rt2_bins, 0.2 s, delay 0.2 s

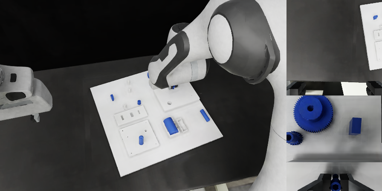R 547 -224 38, 1 0 -100, 18 -98 0, 12. L 328 249 298, -1 -2 -100, 2 -100 2, 78. Camera -8 16 796, 57 -12 -81, -21 -98 0

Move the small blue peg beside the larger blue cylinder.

0 121 134 135 128 128 128 255 128 128 128 128 128 128 0
